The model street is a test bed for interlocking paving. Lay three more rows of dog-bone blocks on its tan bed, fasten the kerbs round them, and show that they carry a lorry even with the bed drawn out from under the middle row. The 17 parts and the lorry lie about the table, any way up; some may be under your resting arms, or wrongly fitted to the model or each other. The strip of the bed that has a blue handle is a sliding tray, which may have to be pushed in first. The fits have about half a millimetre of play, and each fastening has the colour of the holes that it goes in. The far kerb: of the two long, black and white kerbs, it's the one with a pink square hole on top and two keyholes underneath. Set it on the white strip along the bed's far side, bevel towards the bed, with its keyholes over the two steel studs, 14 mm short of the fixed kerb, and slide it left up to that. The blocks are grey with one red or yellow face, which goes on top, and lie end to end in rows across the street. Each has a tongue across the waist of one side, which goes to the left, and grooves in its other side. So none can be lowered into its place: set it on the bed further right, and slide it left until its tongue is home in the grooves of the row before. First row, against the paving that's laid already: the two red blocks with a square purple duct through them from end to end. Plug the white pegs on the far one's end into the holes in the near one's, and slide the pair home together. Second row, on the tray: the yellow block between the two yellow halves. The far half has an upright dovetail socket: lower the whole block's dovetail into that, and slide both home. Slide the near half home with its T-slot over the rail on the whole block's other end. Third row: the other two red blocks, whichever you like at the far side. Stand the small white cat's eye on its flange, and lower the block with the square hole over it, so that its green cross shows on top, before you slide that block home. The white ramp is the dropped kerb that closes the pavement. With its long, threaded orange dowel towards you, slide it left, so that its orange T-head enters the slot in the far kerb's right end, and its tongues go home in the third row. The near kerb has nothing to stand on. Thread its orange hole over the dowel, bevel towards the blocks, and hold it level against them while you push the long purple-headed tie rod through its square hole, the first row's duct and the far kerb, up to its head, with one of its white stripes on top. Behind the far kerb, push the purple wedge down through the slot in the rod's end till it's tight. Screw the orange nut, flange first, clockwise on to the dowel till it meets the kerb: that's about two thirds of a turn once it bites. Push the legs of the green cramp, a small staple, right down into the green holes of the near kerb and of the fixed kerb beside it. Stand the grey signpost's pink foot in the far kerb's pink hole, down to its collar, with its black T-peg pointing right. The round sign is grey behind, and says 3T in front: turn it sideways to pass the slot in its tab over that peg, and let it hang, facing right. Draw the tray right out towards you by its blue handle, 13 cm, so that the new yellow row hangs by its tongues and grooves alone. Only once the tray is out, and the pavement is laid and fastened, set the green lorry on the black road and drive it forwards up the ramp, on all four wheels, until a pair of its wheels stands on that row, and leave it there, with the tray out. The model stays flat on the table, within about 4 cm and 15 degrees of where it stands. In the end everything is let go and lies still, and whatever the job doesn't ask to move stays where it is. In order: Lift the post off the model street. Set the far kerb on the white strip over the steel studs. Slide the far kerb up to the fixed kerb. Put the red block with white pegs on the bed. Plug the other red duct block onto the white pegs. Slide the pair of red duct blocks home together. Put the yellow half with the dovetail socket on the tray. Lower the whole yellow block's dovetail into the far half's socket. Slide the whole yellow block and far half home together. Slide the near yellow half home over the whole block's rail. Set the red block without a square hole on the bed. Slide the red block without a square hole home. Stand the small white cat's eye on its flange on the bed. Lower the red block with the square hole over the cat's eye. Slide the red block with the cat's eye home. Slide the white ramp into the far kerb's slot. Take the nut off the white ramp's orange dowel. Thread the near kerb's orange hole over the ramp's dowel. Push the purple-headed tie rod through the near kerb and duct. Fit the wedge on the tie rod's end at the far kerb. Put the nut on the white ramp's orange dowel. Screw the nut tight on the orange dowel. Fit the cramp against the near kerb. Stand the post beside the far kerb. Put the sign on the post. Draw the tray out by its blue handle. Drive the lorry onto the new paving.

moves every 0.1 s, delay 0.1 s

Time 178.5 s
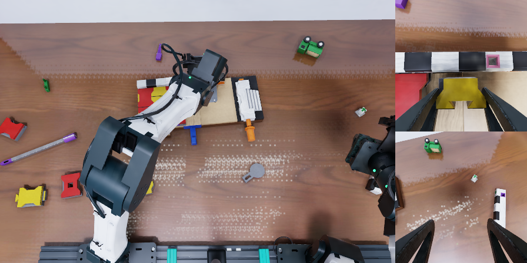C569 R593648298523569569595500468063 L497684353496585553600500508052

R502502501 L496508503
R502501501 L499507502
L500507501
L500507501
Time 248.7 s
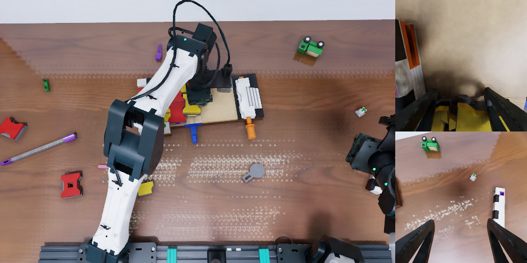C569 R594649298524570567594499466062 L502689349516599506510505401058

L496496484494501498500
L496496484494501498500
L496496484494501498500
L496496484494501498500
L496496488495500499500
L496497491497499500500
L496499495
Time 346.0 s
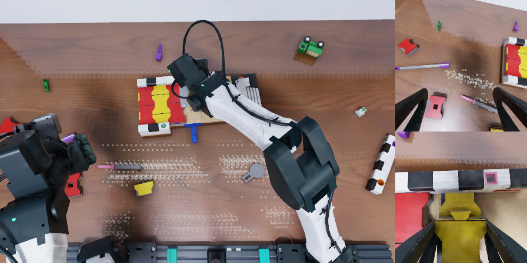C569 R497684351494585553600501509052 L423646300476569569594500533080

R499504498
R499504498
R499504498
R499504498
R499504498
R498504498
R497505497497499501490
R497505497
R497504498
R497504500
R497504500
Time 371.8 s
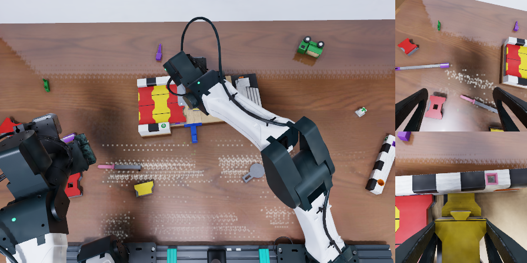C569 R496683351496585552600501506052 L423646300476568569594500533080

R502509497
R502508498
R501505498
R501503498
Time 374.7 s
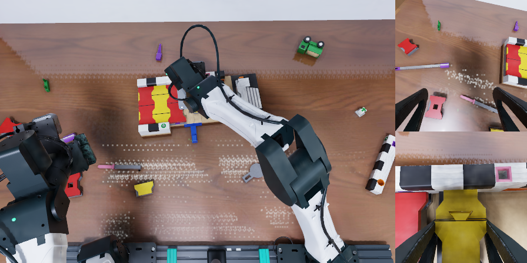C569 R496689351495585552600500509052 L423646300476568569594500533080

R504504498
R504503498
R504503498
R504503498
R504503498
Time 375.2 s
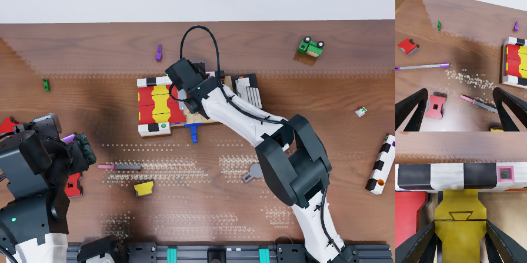C569 R496690351495585552599500510052 L423646300476568569594500533080

R504503498
R504503498
R504503498
R504503498
R503503498
R504503498
R504503498
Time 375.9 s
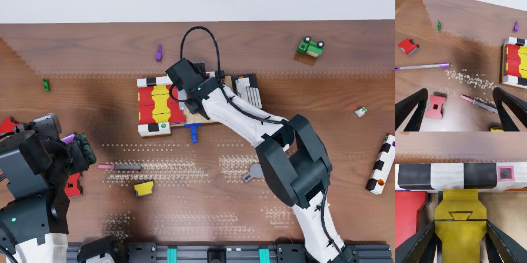C569 R496690351494585553599500510052 L423646300476568569594500533080

R504503498
R503503498498499500514
R504503498498499500511
R503503499499500500509
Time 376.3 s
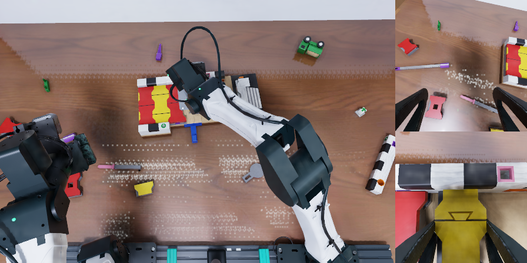C569 R497690352494585553600501510058 L423646300476568569594500533080

R497502495
R496501495
R496500495
R496485494
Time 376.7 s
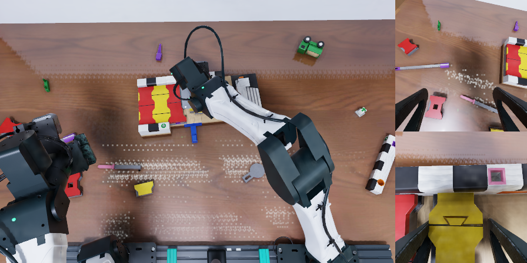C569 R498690352495585553600501509063 L423646300476568569594500533080

R496471494
R495456495
R493442499501498502500
R490444505502491502500
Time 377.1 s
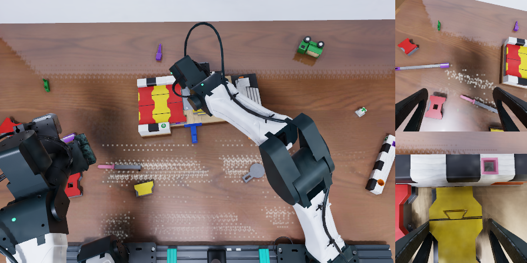C569 R500689349499588547600497509063 L423646300476568569594500533080

R489451507502483500500
R493465505499478498500
R495475503497475496500
R494482502496473496500
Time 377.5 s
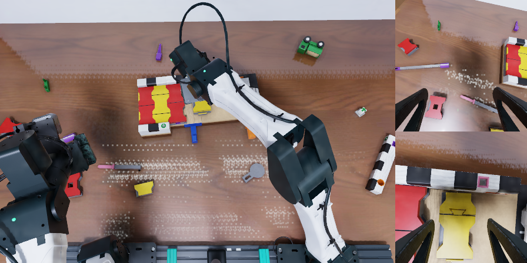C569 R500680351496590544597494522063 L423646300476568569594500533080

R493489501496472496500
R494496499494471496500
R495502498493471495500
R495504498493470496500
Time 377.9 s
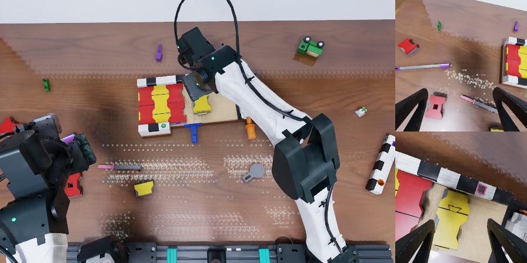C569 R502676352491592538589491545063 L423646300476568569594500533080

R494503498494470497500
R494501497494470498500
R494500496495470499500
R494499496495469500500
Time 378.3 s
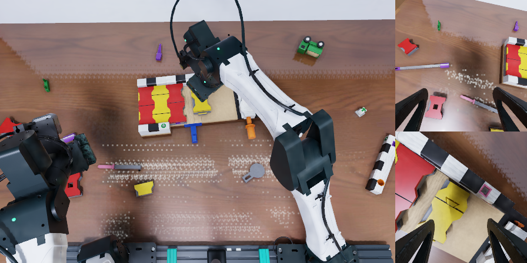C569 R504677351487595528573490568063 L423646300476568569594500533080

R495499495495469501500
R495499495496469502500
R495499495496469503500
R495499494496469504500
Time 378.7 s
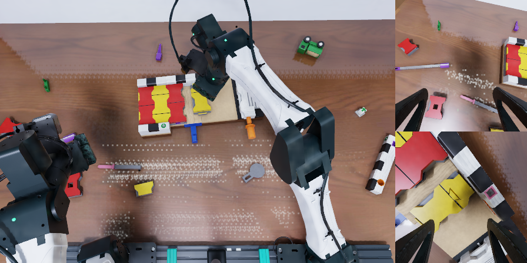C569 R506677351483597518552493585063 L423646300476568569594500533080

R494498494497469505500
R495498493497469506500
R495496492497469507500
R495496492498469508500
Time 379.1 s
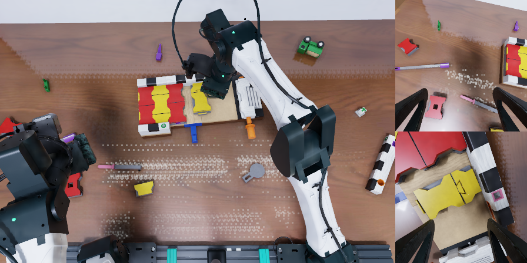C569 R508677350477597508527498596063 L423646300476568569594500533080

R494496493499469509500
R493503493499473509500
R492511493499477509500
R492519492498484507500
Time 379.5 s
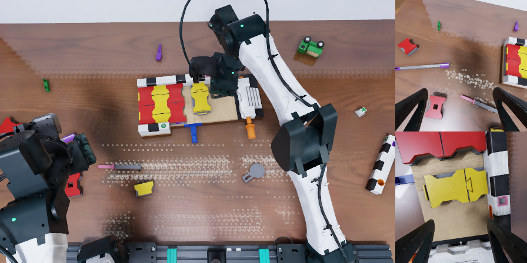C569 R509676349471596501501499600063 L423646300476568569594500533080

R492524491497489505500
R492520490497494504500
R492509491497496504500
R493504491497497503500
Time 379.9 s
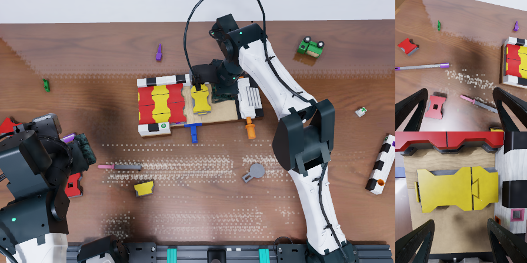C569 R509685349469595498492500600063 L423646300476568569594500533080

R492500494499498503500
R492503494499498503500
R493504492498498503500
R493502493498498503500
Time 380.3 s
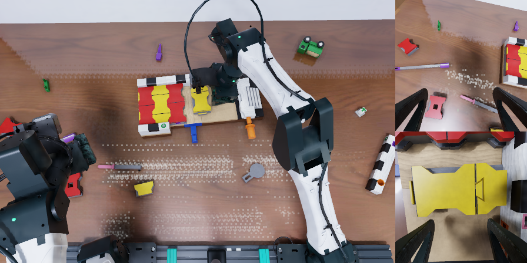C569 R509688349468595497491500600063 L423646300476568569594500533080

R492501493498498503500
R492498494499498503500
R492498493498498503500
R493496493498498503500
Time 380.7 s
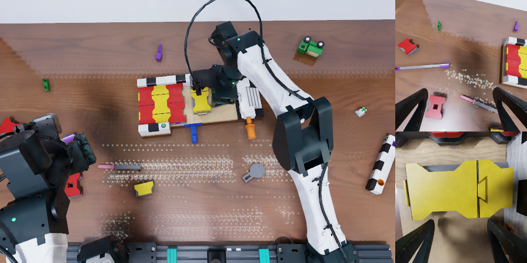C569 R509690349469595497491500600063 L423646300476568569594500533080

R492495493499498503500
R492495493499498503500
R492494493498498503500
R493494493498498503500
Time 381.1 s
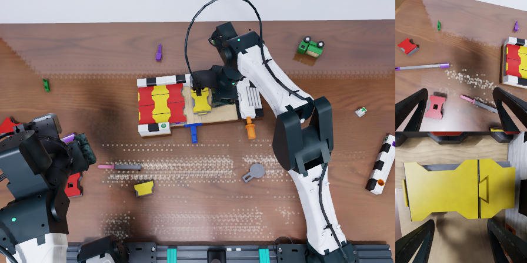C569 R509690349468595497491500600063 L423646300476568569594500533080

R492494493499498503500
R492494493499498503500
R492494493498498503500
R492494493498498503500
R492494493498498503500
R492494493498498503500
R492494493498498503500
R489492491498498504500
R487490488497497505500
R488489488497497505500
R489490490498497504500
R490490492499498503500
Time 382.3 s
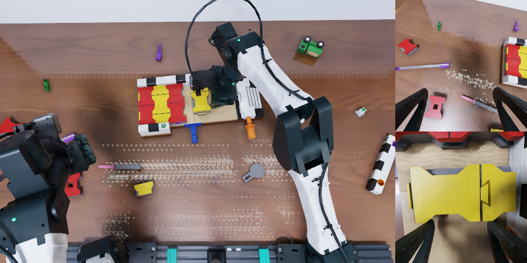C569 R508690348466594496490501600063 L423646300476568569594500533080

R491490492499498503500
R491491492499498503500
R493492494500499502500
R496493496
R498493498500500500500
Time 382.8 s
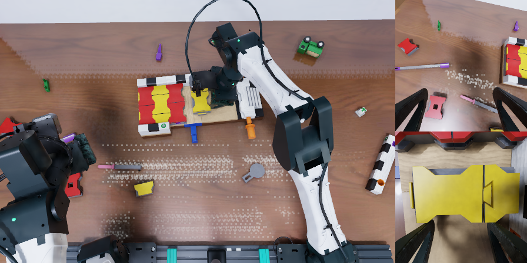C569 R508690347466594495490502600063 L423646300476568569594500533080

R500494500
R499494500
R497494500
R497494500
R497494500
R497494500
R497494500
R497494500
R497494500
R497494500
R497494500
R497494500
R497494502
R498496501
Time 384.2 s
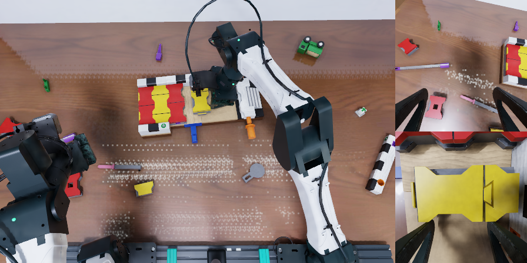C569 R508690347466594495490502599063 L423646300476568569594500533080

R499498501
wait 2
R494499499
R490499498
R487499498
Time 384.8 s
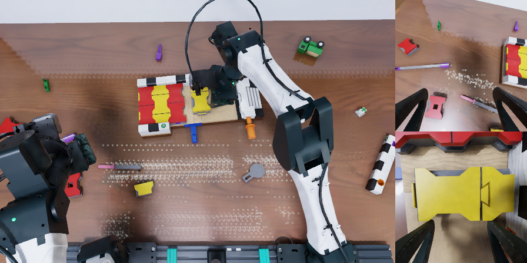C569 R508689348466594495490501600063 L423646300476568569594500533080

R485501497
R484503496
R485507495
R487511495
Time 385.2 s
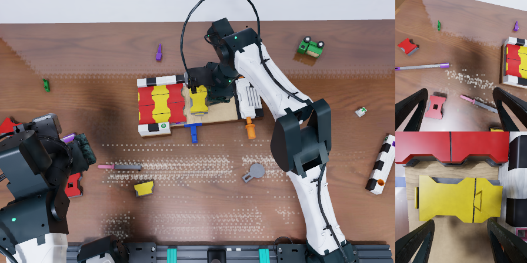C569 R504686348464593498489498599063 L423646300476568569594500533080

R488514495497501498500
R491514495497501498500
R491514495497501498500
R490514495497501498500
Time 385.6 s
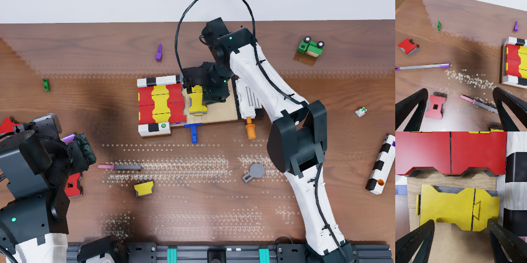C569 R501685348464593498489498599063 L423646300476568569594500533080

R491515495497501498500
R493515495496501498500
R496515495496502497500
R497515496497502498500
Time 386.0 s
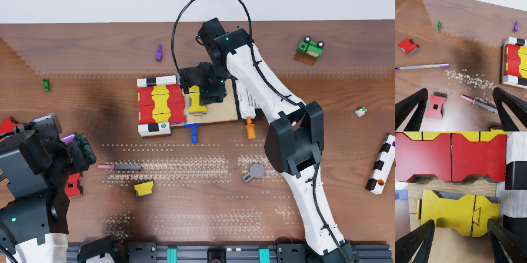C569 R499685348464593498488498599063 L423646300476568569594500533080

R497515496497501498500
R498515495496501498500
R497515495497501498500
R497515495497501498500
R498515495497501498500
R498515495497501498500
R498515495496501498500
R498515495496501498500
R497515495497501498500
R497515495497501498500
R498515495497501498500
R498502495500501499500
R498488496503501501500
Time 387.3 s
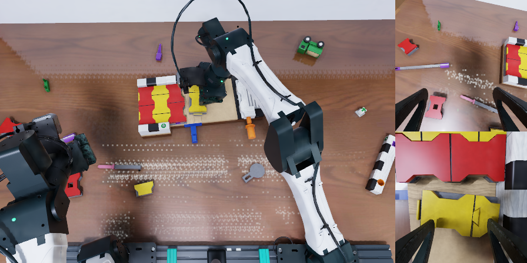C569 R499685348464593498489498599063 L423646300476568569594500533080

R500475496506501502500
R502462496508501504500
R516466495502501501500
R530477494495501498500
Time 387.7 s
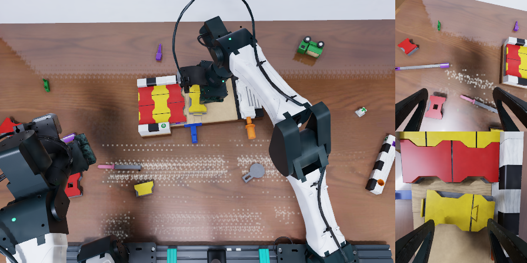C569 R500680348462593502489493599063 L423646300476568569594500533080

R529491496494500497500
R520506505498500499500
R510520503498499500500
R504521498497499500500
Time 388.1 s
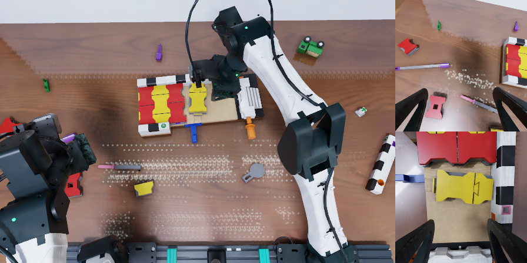C569 R508675347464593499491497600063 L423646300476568569594500533080

R502526494496499499500
R500527494496499500500
R500526494496499500500
R500520494496499500500
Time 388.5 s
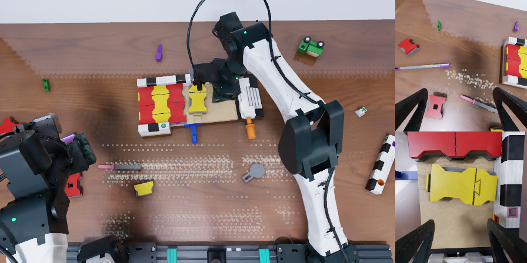C569 R509680347465594499490497599063 L423646300476568569594500533080

R500519494497499500500
R499520494497499500500
R500521492496499500500
R500519494497500500500
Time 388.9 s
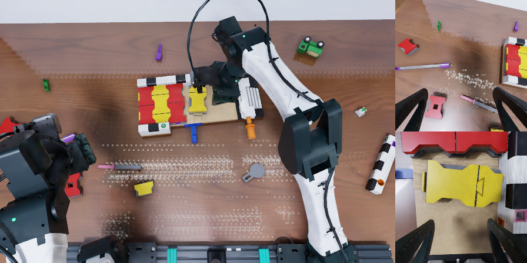C569 R509684347465594499490497599063 L423646300476568569594500533080

R500519494496500500500
R500518493496500500500
R500516494497500500500
R501515493496500500500
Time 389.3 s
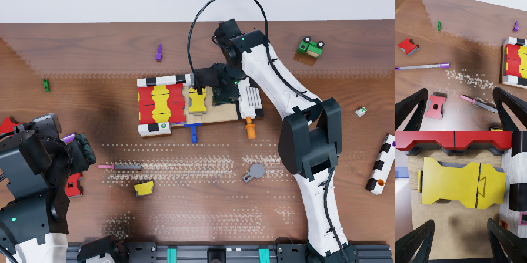C569 R508686348465594499490497599063 L423646300476568569594500533080

R501513493496500500500
R500511493496500500500
R500511493496500500500
R500511494497500500500
R500511494496500500500
R501511493496500500500
R501511494497500500500
R500511493496500500500
R500511493496500500500
R500511494497500500500
R500511494497500500500
R502515492495500500500
R503517490494500500500
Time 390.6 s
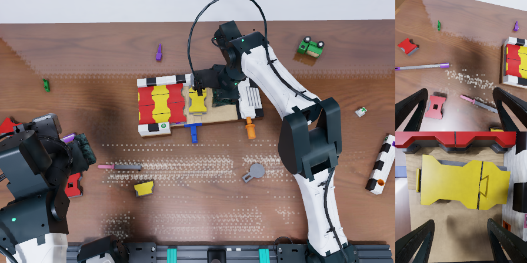C569 R509687347465594499490497599063 L423646300476568569594500533080

R502520489494500500500
R501519489494500500500
R500516491495500500500
R500513492495500501500
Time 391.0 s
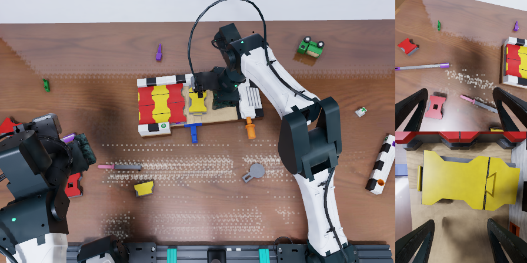C569 R509688346465594497490499599063 L423646300476568569594500533080

R500513493495500501500
R500513493495500500500
R498509495497499500500
R496503497499499500500
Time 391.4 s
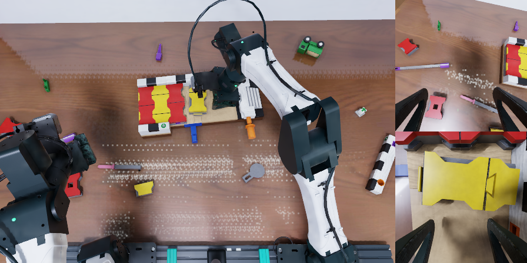C569 R509688346465594497490499599063 L423646300476568569594500533080

R496503498
R498504499
R498504499
R498504499
R498504498
R498504499
R498504498
R498504498
R498504498
R498504498
R498504498
R498504498
R498504498
R498504498
R498504498
R498504498
R498504498
R498504498
R500506499
R501508499498500501500
R501508499
R501508498
R501508498
R501508498
R499506497
R498504497499500500500
R498504497
R499504497
R499504497
R499504497
R499504497
R499504497
R499504497
R499505497
R499503497
R499502498
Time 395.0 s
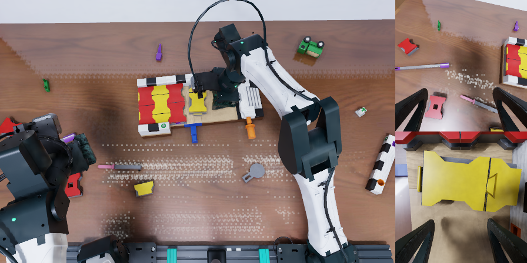C569 R509689346465594497489499599063 L423646300476568569594500533080

R499502498
R500502498
R500502498
hold
hold
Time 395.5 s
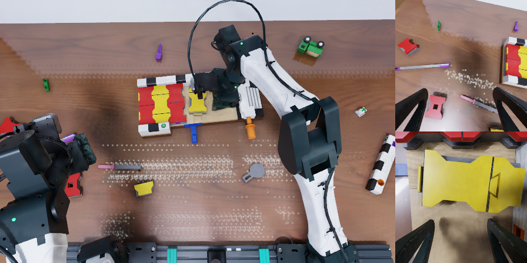C569 R509689346465594496489500599063 L423646300476568569594500533080

hold
R495499500
R491499500
R488499501
R486498503
R486499505
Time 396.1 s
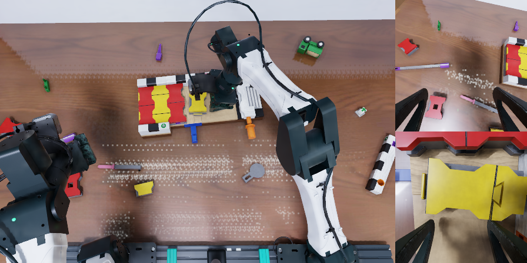C569 R506689345465594496489500599063 L423646300476568569594500533080

R487500505
R488500504
R489500504
R490500504
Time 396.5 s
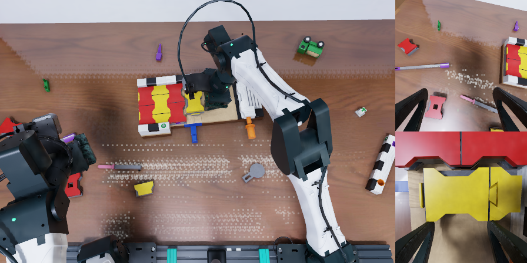C569 R503689346464593496489500599063 L423646300476568569594500533080

R491500504
R491500504
R491501504
R492501503
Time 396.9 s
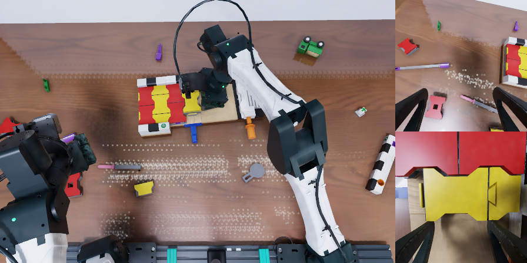C569 R501689346465593496490500599063 L423646300476568569594500533080

R494501502
R494501501
R494501501
R494501501
R494501501
R494500501
R494500501
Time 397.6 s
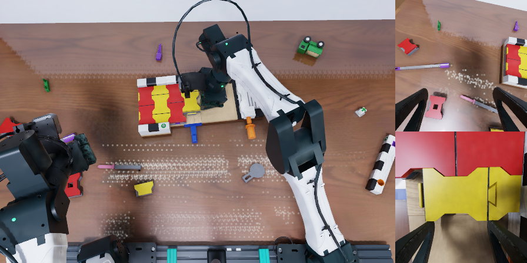C569 R500689346465594496490500600063 L423646300476568569594500533080

R494500501
R494500501
R494500501
R494500501
R494500501
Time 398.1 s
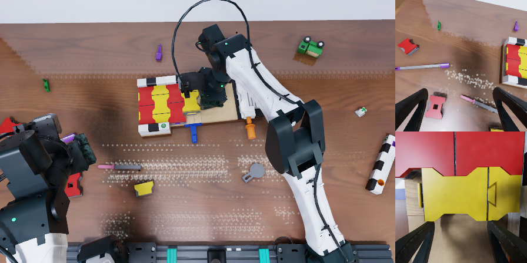C569 R500689346466594496490500600063 L423646300476568569594500533080

R494500500
R495499500
R495499500
R499499501
R503500502
R506500502
R507500502
R510500502
R513500502
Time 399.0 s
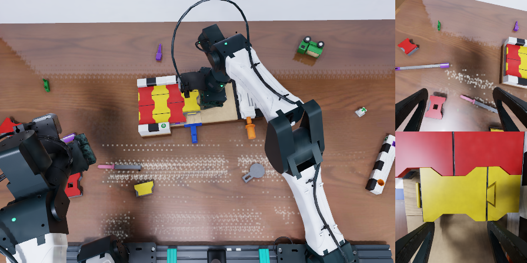C569 R500689347466594497490500600063 L423646300476568569594500533080

R515499502
R515496503
R515496503
R515496503
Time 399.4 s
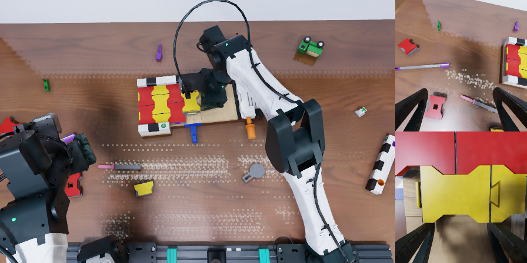C569 R500690346464593495489501599063 L423646300476568569594500533080

R515496503
R515496503
R515496503
R515496503
